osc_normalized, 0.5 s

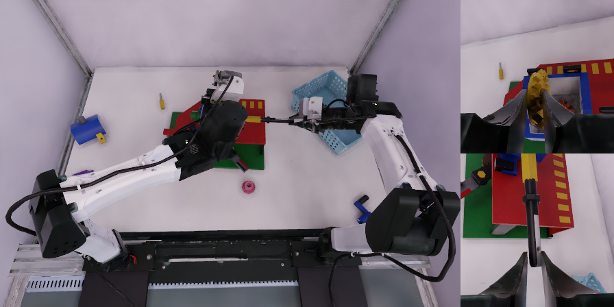R 341 -207 221, 32 85 -43, 88 -9 47, 13. L 345 21 300, 99 6 -16, 2 -97 -24, 14. Camera -89 -10 837, 47 -2 -88, -2 -100 1

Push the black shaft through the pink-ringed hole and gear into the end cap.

[0.000, -0.001, 0.001, -0.003, -0.003, -0.002, 1.00, 0.002, 0.006, -0.004, 0.005, 0.003, 0.000, 1.00]
